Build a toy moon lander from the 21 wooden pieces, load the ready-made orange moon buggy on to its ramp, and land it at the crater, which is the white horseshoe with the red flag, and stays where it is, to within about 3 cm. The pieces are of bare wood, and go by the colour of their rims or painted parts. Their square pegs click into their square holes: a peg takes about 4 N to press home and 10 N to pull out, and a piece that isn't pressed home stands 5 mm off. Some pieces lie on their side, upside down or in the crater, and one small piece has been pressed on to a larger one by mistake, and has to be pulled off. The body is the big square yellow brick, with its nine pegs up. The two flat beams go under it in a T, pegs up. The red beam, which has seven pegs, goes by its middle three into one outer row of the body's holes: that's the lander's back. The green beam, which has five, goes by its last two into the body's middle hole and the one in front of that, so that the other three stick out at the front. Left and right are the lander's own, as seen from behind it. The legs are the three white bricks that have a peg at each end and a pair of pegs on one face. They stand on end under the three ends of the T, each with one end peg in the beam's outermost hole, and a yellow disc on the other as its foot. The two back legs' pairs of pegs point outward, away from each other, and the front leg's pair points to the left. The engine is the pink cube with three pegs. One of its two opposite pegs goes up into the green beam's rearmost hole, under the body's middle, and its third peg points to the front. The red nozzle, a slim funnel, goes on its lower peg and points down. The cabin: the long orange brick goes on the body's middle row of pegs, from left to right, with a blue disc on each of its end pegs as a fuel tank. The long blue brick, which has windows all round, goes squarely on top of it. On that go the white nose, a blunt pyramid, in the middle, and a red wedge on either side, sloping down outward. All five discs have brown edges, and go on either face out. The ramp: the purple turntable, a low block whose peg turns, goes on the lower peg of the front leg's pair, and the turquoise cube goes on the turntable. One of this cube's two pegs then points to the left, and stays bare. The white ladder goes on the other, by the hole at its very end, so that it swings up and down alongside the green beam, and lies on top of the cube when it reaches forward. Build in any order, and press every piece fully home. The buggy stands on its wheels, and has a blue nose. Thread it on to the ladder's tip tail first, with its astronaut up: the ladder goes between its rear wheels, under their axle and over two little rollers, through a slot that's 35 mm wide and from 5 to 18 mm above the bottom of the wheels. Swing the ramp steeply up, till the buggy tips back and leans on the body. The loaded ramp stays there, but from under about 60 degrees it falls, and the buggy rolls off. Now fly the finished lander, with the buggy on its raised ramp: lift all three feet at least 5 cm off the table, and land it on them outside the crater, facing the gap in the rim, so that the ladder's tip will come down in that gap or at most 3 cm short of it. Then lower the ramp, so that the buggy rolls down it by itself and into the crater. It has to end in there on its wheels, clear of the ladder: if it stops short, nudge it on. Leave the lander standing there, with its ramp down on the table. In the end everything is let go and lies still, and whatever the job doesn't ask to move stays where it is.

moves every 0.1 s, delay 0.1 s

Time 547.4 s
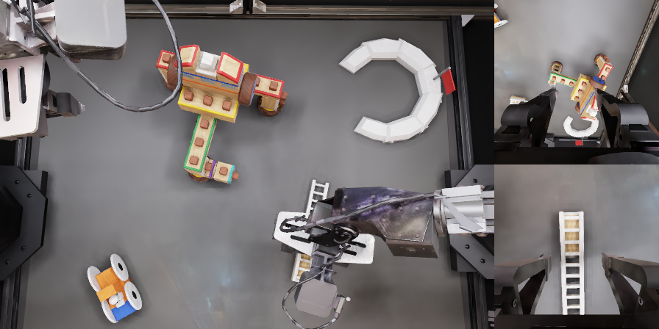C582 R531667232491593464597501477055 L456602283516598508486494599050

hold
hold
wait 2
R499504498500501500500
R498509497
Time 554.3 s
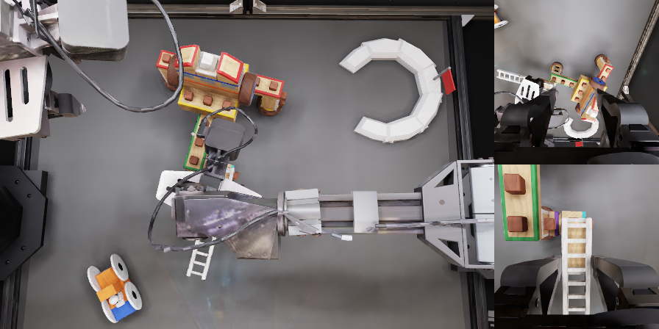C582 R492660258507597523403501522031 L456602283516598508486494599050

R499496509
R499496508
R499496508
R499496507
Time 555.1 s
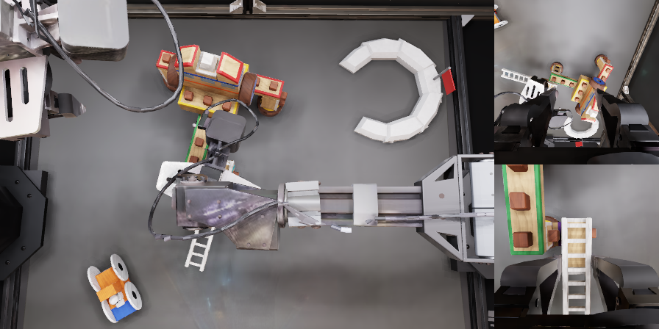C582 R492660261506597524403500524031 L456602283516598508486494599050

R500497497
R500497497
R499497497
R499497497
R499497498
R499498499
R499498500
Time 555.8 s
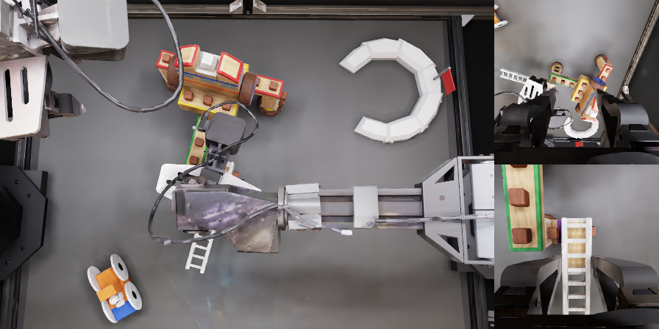C582 R492660260506597524403500524031 L456602283516598508486494599050

hold
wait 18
R500500500499501500490
hold
hold
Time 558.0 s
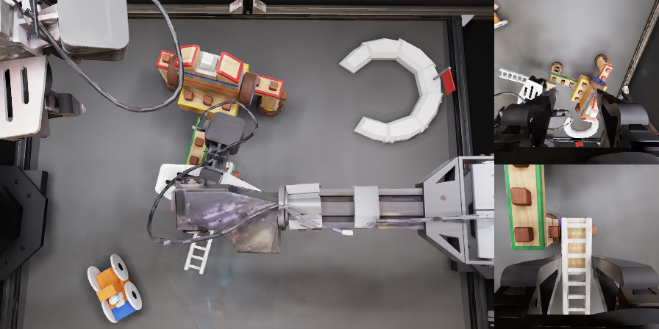C582 R492660260505597524403500524031 L456602283516598508486494599050

R501501502
R501501503
R501502501
R501504501
R501505500499500499490
R503507500
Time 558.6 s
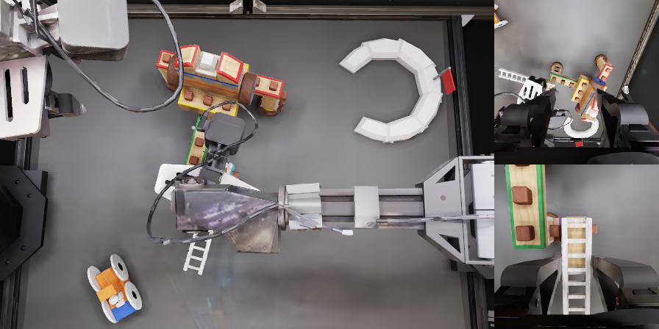C582 R491660260505597523403499524031 L456602283516598508486494599050

R503507501
R502506501
R503507501
R503507500
R502506500
R503508500
R502506500
R503506500
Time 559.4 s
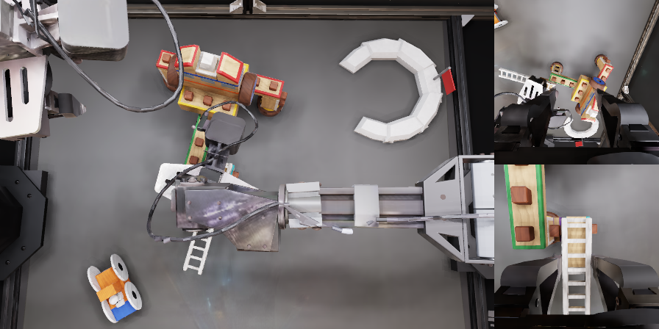C582 R491660260505597523403499524031 L456602283516598508486494599050

R502505500
R501503500
R501503500
R500503500
R500503500
R500502500
R500502499
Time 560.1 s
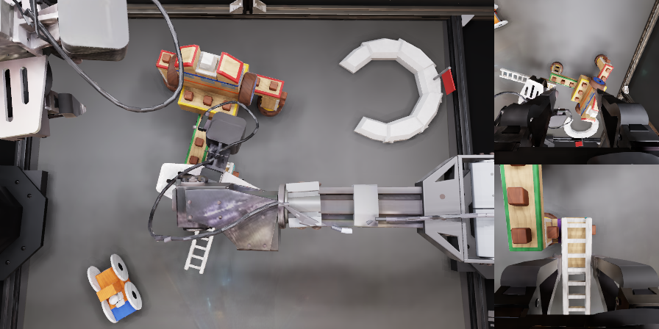C582 R492661260506597523403500525031 L456602283516598508486494599050

hold
R501502499
R500500496
R499500497
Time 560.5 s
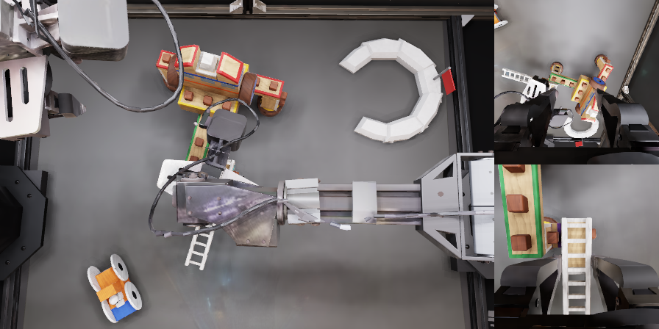C582 R492661262507597523403500525031 L456602283516598508486494599050

R500500497
R499503495505500498490
R499507492510500496490
R497507490514500495490
R497506489516499495490
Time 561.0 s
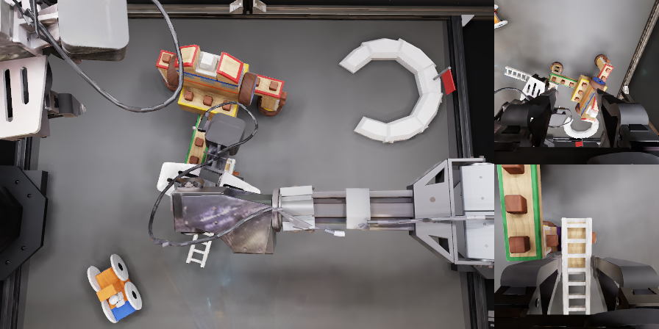C582 R492663262510594532404501526031 L456602283516598508486494599050

R497506490517499495490
R497507491517499495490
R498506494517500496490
R498505495516500496490
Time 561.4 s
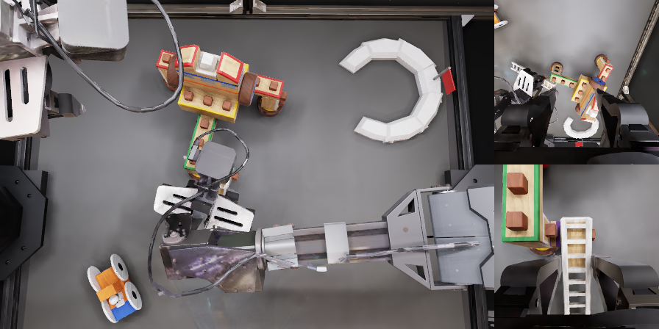C582 R492665260515585551403502526031 L456602283516598508486494599050

R500509501509501497490
R501514506503501498490
R501514505
R502515507497502498490
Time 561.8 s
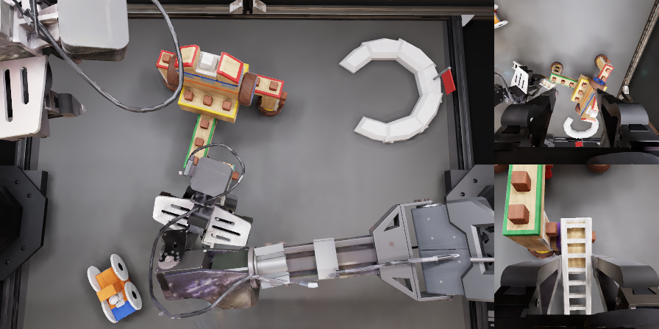C582 R492665260517580557404502526031 L456602283516598508486494599050

R502517509495503497490
R503517508496502500490
R504517508499501503490
R503518509502502500490
R502518509504502496490
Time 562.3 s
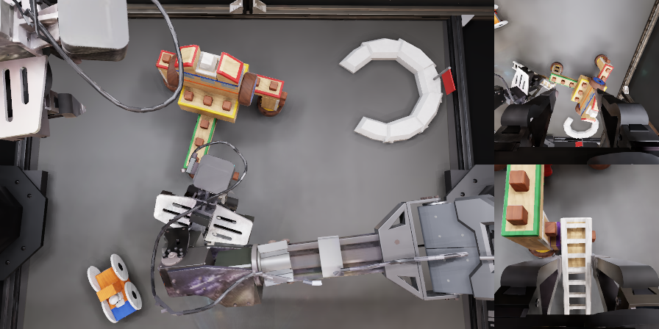C582 R492665260515582556403500526031 L456602283516598508486494599050

R501513504502502496490
R499507498500500499490
R498507498
R499507500
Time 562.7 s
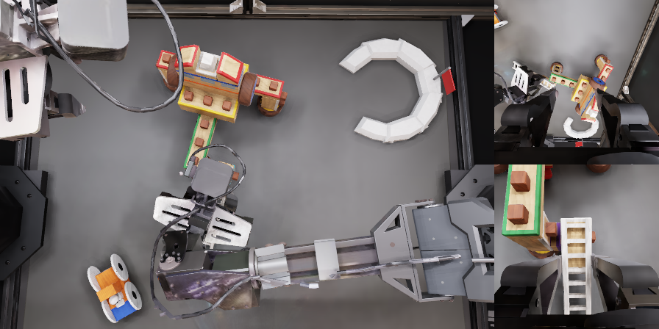C582 R492665260517580558404501526031 L456602283516598508486494599050

R499508499
R499508499
R499509500
R499509499
R499508500
R499508500
R499509500
R499509500
R499509500
R499509499
R499509500
R499508499
R499509500
R499509499
R499508499
R501511502497501500490
R502514505495501499490
R502516507492502497490
R503517508490504495490
R504517509493502500490
R505517510498500505490
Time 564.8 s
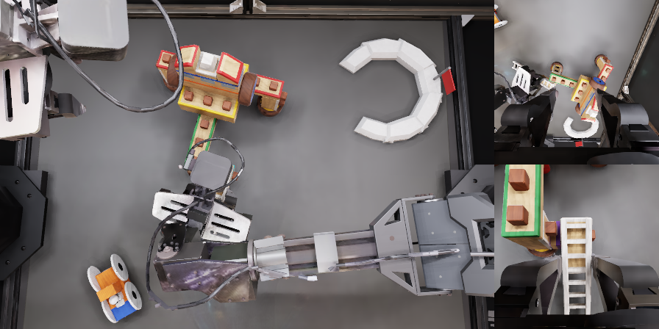C582 R492665260517584551404503527031 L456602283516598508486494599050

R503518511504501501490
R503520513508503494490
R501512505505502495490
R499507499500500499490
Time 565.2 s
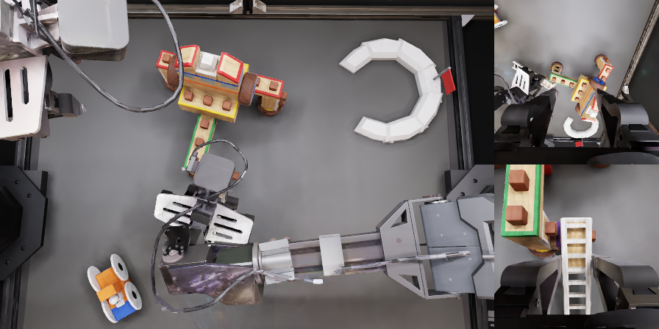C582 R492665260516581556403501526031 L456602283516598508486494599050

R499507499
R500508499
R500509500
R499508500
R499508501
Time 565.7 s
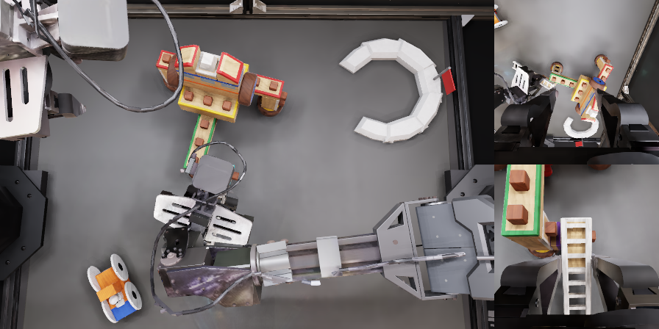C582 R492665260516581556403501526031 L456602283516598508486494599050

R499508500
R500508500
R500509500
R500508500
R499508500
R499508500
R500509500
R500509500
R501511503496501499490
R502513506495501499490
R502514507490503496490
R503517508487504493490
R505515509492502501490
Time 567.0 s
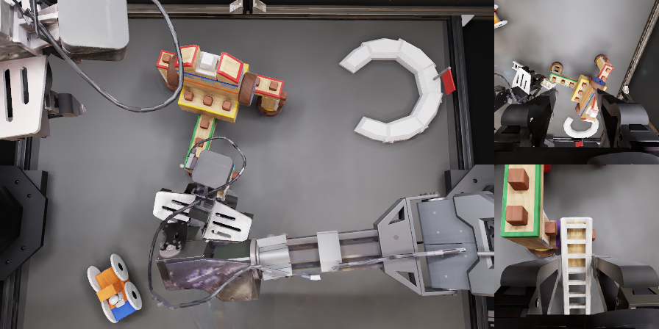C582 R492665260518585549404505526031 L456602283516598508486494599050

R507516509499499510490
R505518512507500503490
R504520513514503491490
R500512506508503492490
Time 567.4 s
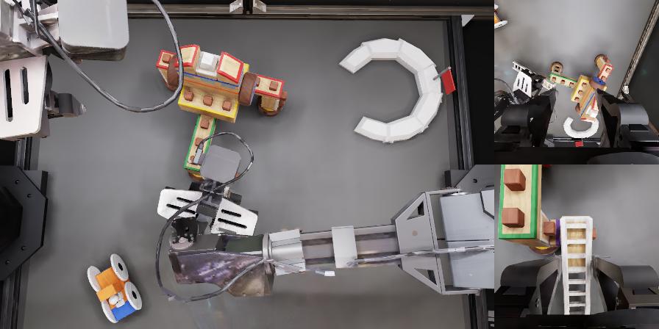C582 R492665260513584553403500525031 L456602283516598508486494599050

R499506499499501497490
R499506499495500500490
R500508499496500500490
R500508500
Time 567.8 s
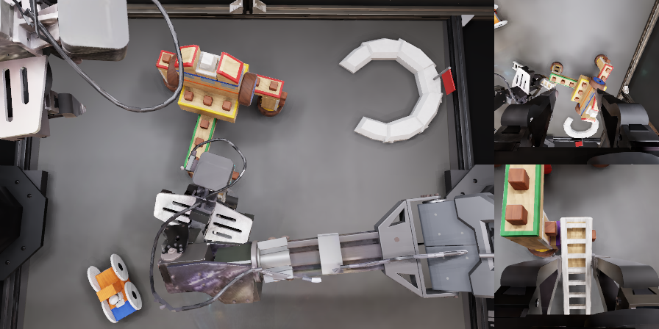C582 R492665260516583553403502526031 L456602283516598508486494599050

R500508500
R500508500
R500508501
R500508501
R499508500
R499507501
R500508501
R500509501
R500508500
R500508500
R499507501
R500509501
R500508501
R500509501
R499507500
R500507500
R500501500
R500495500
R502480499497498499490
R504465498496495499490
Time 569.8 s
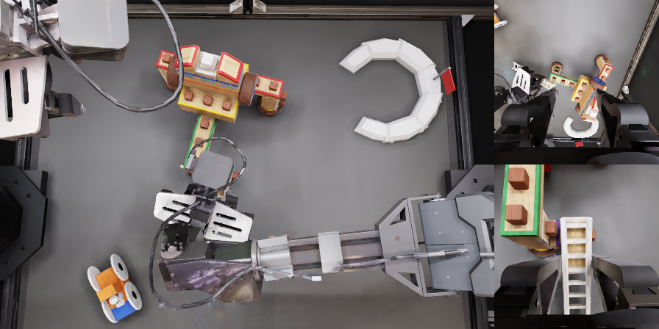C582 R492665259516584552403504524031 L456602283516598508486494599050

R513447495493488498490
R519429494490482499490
R527425492489477499490
R533429492488475499490
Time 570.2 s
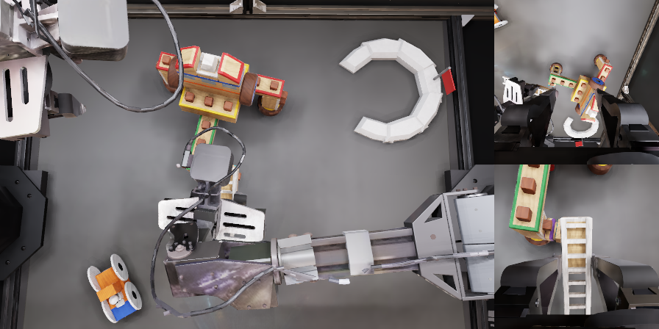C582 R499649256512589544401513501031 L456602283516598508486494599050

R538437491489474499490
R540441492489473500490
R539450494491476501490
R537458495493478502490
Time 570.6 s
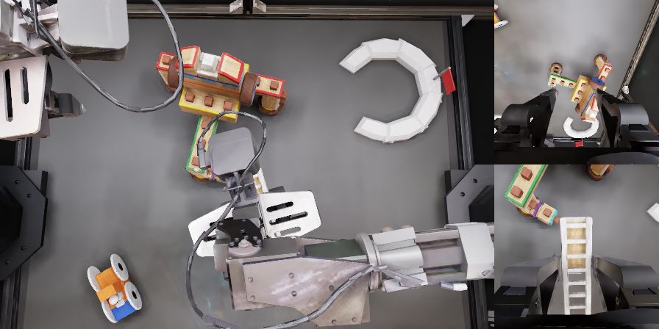C582 R512631252503594533408515465031 L456602283516598508486494599050

R533467497495482502490
R529472497495484502490
R524478498496487502490
R521482498497490502490
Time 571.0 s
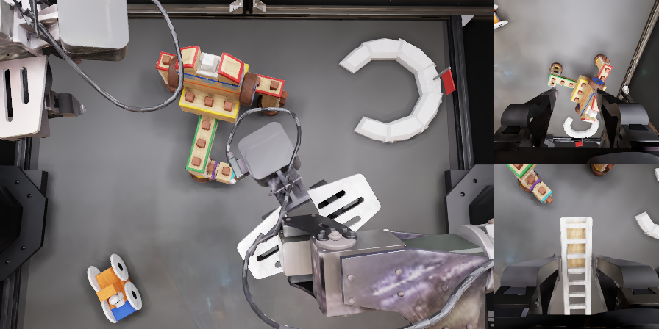C582 R523622250496596526418512444031 L456602283516598508486494599050

R516486500499493502490
R513488501499494502490
R510489501499495502490
R508491501500496501490
